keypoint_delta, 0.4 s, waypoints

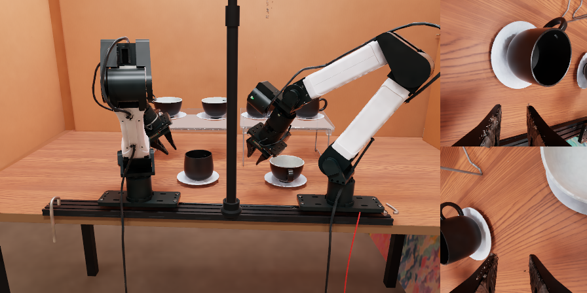R 102 342 962, -34 82 47, 70 55 -45, 27. L -146 319 978, 47 84 28, 85 -51 12, 26. Camera 443, 0 31 95, 100 0 0

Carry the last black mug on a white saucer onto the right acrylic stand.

R433604495453439514425455523 L464628498543430527579450514
